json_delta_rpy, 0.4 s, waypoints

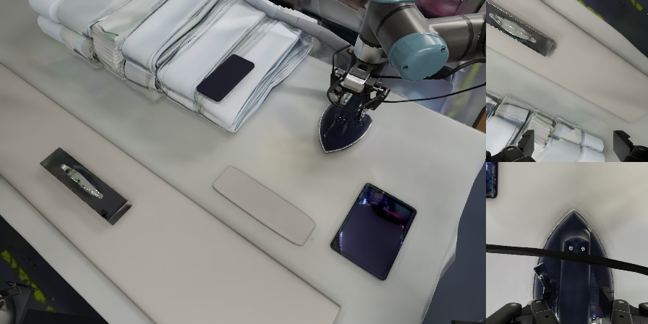R 564 -275 82, 0 0 -100, 51 86 0, 56. L 380 582 430, 49 1 -87, -1 100 1, 88. Camera 20 -53 686, 51 7 -85, 7 -100 -4

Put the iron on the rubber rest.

{"right": {"position": {"x": -0.6, "y": -0.1, "z": 34.0}, "rotation": {"roll": 0.1, "pitch": 0.0, "yaw": 0.1}, "grip": 0.08}}
